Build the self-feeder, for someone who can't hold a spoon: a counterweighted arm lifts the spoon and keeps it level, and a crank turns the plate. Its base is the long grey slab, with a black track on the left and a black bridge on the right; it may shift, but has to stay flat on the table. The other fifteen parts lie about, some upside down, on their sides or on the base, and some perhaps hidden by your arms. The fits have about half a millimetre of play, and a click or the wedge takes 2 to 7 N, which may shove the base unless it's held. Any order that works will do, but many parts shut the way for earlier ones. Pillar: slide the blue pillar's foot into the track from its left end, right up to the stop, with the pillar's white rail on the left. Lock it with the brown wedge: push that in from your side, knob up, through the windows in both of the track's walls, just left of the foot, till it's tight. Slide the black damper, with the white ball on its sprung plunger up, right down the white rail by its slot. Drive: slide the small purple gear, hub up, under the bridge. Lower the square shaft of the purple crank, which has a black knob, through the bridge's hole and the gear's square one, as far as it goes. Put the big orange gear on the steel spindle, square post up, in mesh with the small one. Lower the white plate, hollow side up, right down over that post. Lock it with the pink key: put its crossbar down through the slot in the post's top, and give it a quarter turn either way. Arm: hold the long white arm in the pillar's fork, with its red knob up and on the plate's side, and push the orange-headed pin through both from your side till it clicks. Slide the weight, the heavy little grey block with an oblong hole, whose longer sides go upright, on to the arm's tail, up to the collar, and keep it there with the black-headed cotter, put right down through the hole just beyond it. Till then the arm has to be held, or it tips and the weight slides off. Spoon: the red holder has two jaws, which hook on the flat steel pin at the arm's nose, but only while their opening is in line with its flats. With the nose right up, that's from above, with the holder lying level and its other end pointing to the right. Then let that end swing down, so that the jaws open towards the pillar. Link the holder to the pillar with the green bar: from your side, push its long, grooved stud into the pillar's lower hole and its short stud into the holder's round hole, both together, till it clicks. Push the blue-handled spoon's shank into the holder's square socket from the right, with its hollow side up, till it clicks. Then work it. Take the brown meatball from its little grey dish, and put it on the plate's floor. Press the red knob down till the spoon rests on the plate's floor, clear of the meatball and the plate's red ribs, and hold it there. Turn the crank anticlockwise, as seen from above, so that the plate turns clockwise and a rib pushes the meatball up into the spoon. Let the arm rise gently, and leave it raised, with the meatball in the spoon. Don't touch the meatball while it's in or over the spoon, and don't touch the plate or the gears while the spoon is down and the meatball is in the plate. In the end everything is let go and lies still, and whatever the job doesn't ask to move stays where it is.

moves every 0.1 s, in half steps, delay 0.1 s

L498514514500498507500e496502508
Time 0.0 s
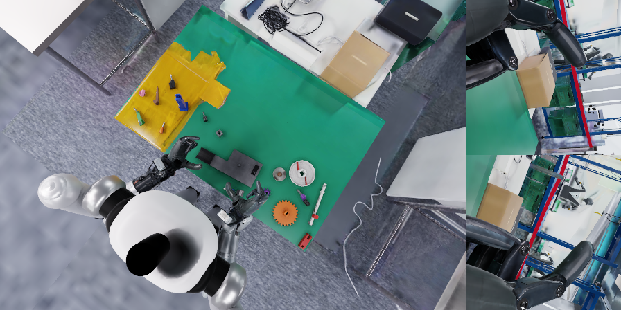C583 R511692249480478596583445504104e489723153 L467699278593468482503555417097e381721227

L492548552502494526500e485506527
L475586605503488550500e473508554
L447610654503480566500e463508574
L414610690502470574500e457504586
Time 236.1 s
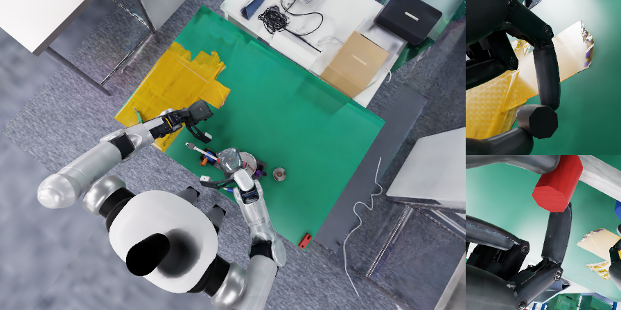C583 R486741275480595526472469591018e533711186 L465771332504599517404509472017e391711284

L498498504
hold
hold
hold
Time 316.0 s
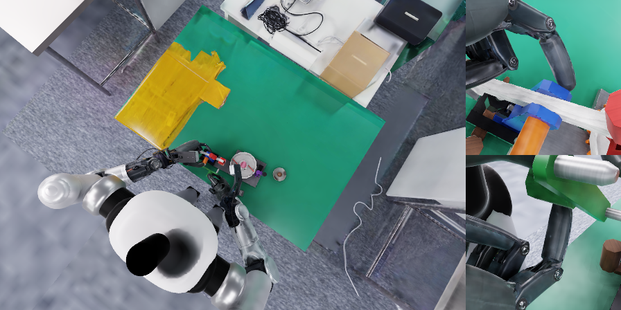C583 R475745259411489545502596528020e528719166 L470744279578549460448514416054e368722247

hold
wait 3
R501500502
R504500505
R504500505
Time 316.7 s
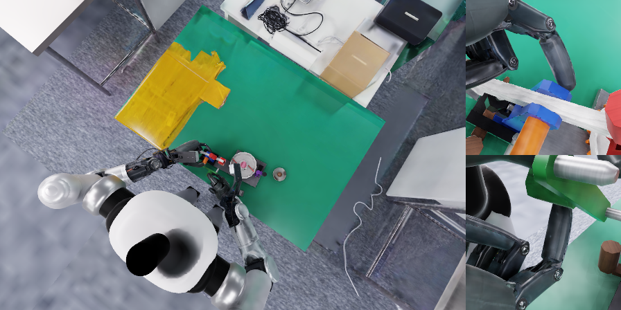C583 R474745260411489544502596528020e528719166 L470744279578549460448514416054e368722247

R505498506
R506498508498500501500
R506498508e511494511
R504500505e510494507
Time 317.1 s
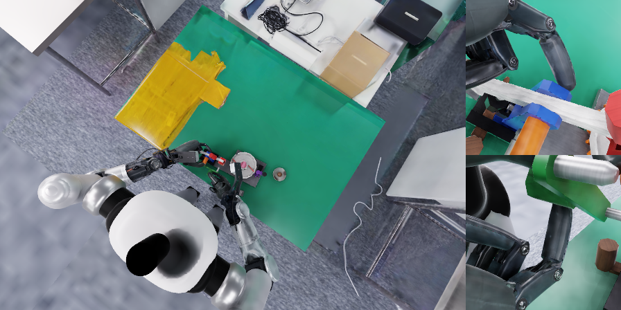C583 R475745261411489544501596527020e528719167 L470744279578549460448514416054e368722247

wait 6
R501500502
hold
R502498503
R501498504
R502500506
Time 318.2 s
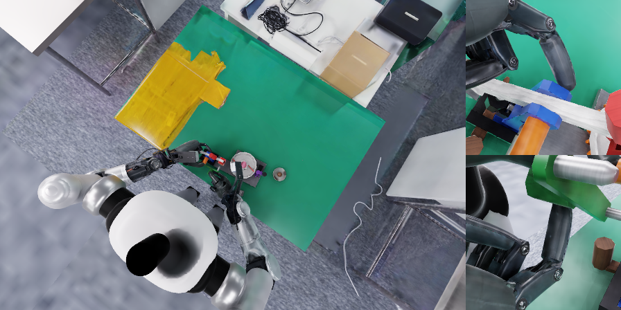C583 R476745262411489545502596527020e529718169 L470744279578549460448514416054e368722247

R503500508
R502498506
R502498506
R500498507
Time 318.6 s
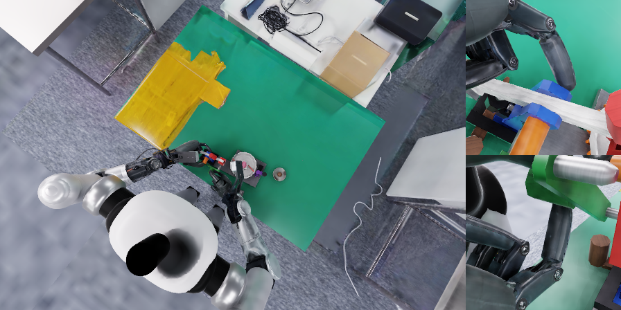C583 R476746263411489545502596527020e529718169 L470744279578549460448514416054e368722247

R502498506
R500498503
hold
hold
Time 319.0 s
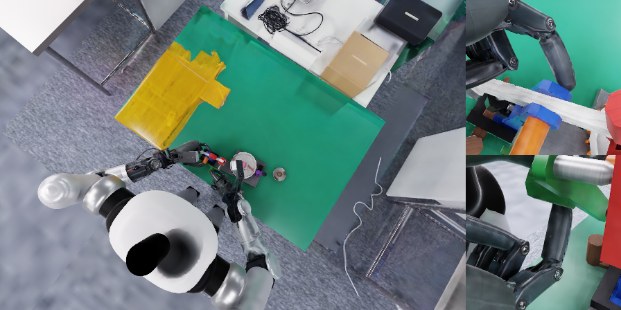C583 R477746264411489545502596527020e529718170 L470744279578549460448514416054e368722247

hold
R501498504
R503498508
R502498506
R502498506
R502500506
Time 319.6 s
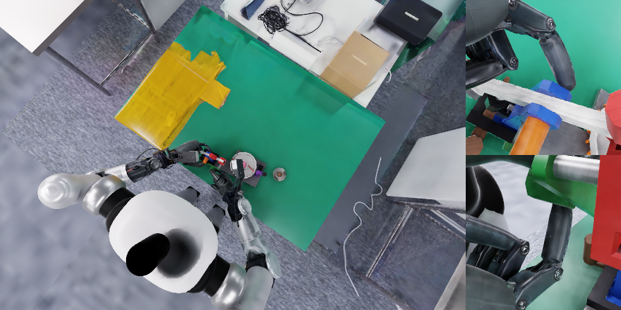C583 R477745265411489545502596527020e529717171 L470744279578549460448514416054e368722247

R502498506
R502498506498500501500
R502498506
R502498506
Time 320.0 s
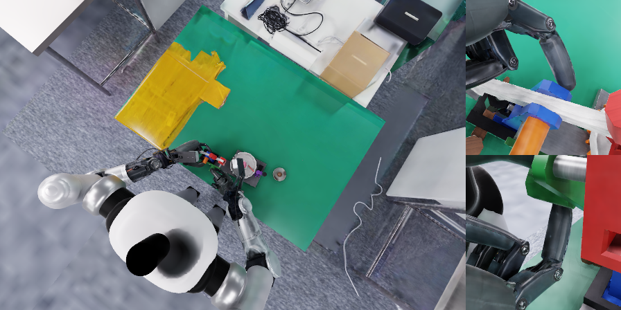C583 R478745266411489545501596526020e529717172 L470744279578549460448514416054e368722247

R502500506
R503500508
R501500504
R501498504
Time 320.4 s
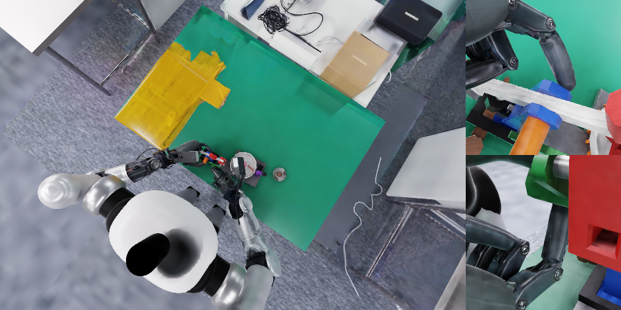C583 R478745267411489545501596526020e529717172 L470744279578549460448514416054e368722247

R502498506
R502500506
hold
hold
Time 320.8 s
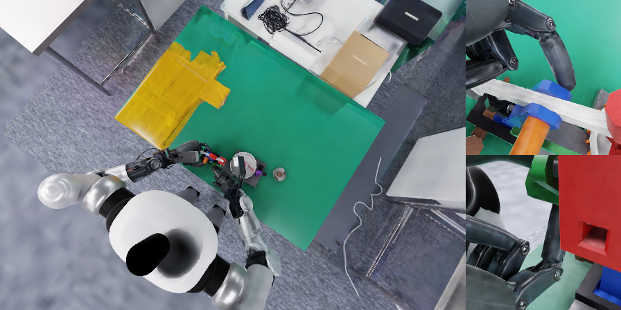C583 R479746267411489545501596526020e529717173 L470744279578549460448514416054e368722247

hold
hold
R500498500501500502524
R500498500501500502524
R500500500500500500514
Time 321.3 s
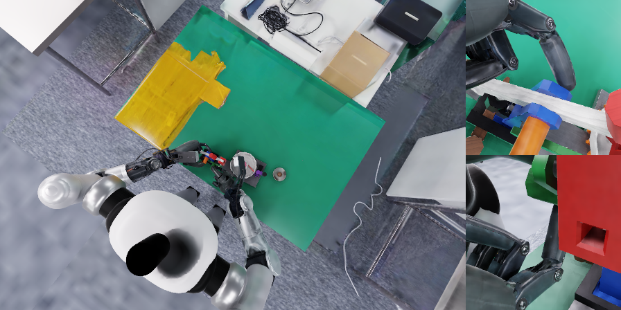C583 R479745268411489544501596527028e529717173 L470744279578549460448514416054e368722247

hold
hold
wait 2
R507502490
R514506482
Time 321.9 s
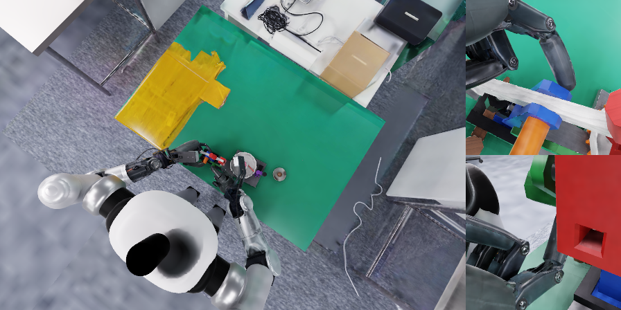C583 R479745267411488544501596527034e529717173 L470744279578549460448514416054e368722247

R517508477
R519506475
R519506475
R519506478
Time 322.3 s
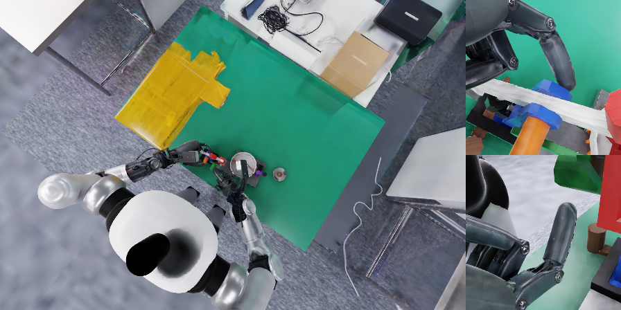C583 R482747263411489544501596526034e532717169 L470744279578549460448514416054e368722247

R519510483510498487500
R523514487519496475500
R514510492512496483500
R512508496511494481500
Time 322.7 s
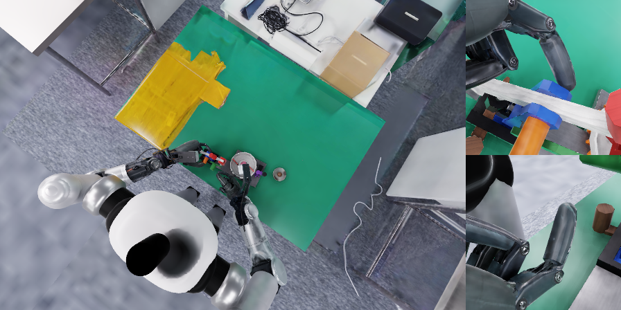C583 R486749260410494542510594534034e535716166 L470744279578549460448514416054e368722247

R510510497518492474500e520488507
R511512494521490469500
R510512493520486467500
R507510492518486468500
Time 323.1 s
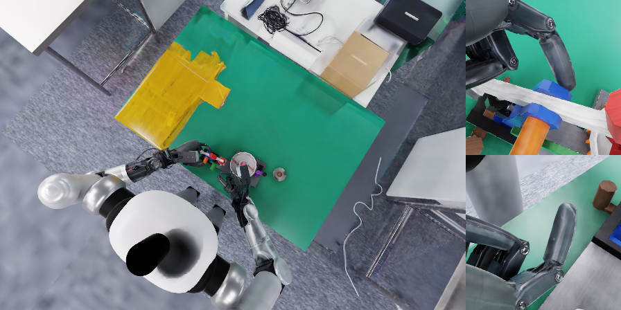C583 R487751259407507537524585546034e538714166 L470744279578549460448514416054e368722247

R507510492520486470500
R505510491518484471500e497504490
R504510489517484469500e493506488
R501512489516486472505
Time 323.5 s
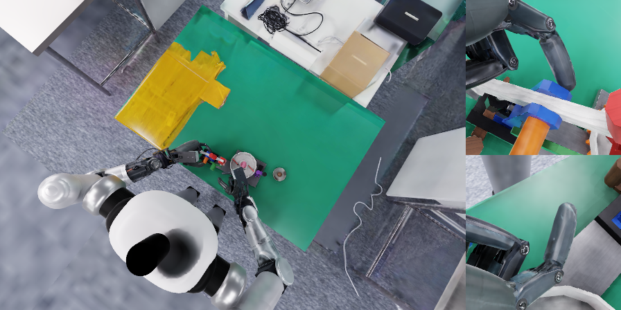C583 R489753258407524528537571561034e540713166 L470744279578549460448514416054e368722247

R500510487516484472505
R502512486515482471500
R502512486517480469500e497504490
R501512484518480471500e492506486
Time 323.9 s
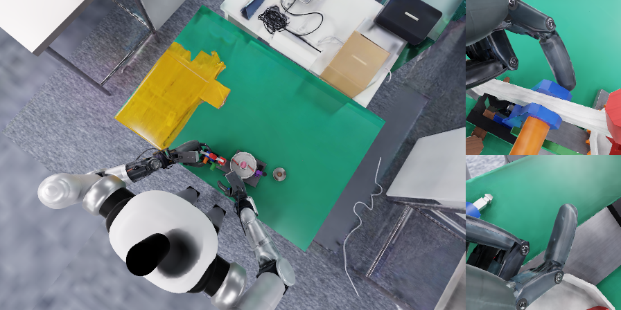C583 R489755255411540521542554573037e541712165 L470744279578549460448514416054e368722247

R501514482515482473500
R501514482514480472500
R502514483512480470500
R504514482514478472500e495504486
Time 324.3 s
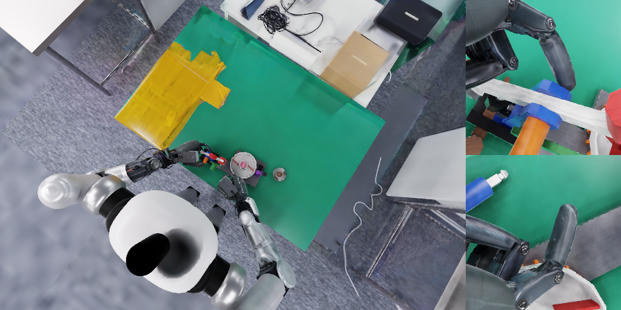C583 R489758252419556515540536584037e541712164 L470744279578549460448514416054e368722247

R503512480514478472500e491508482
R504516479511482474505
R504514482511482474505
R505510486507486482500
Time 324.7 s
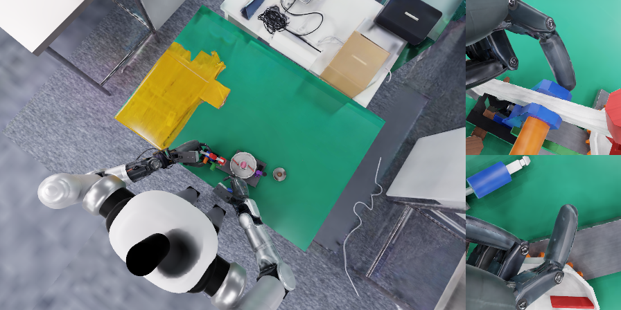C583 R490761248430571509533521592038e541713162 L470744279578549460448514416054e368722247

R504506489506488485500e493504488
R506508488508486484500e491508485
R503508488506488485500
R503506490504490489500
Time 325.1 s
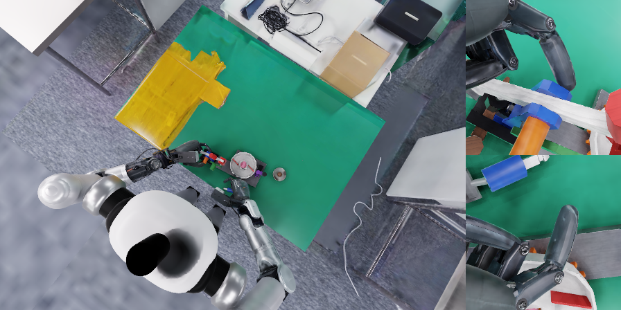C583 R491763246439579507526512596039e541713160 L470744279578549460448514416054e368722247

R503506490504492489500
R504506492506490488500e495504491
R504506492504490489500e493504490
R504506492504494492500
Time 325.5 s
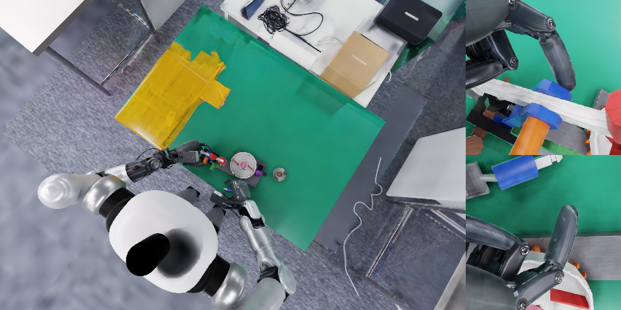C583 R492764244446584506520506598039e541713160 L470744279578549460448514416054e368722247

R502504493504494492500
R502504493504494492500
R502504493502494493500
R504504495502494493500
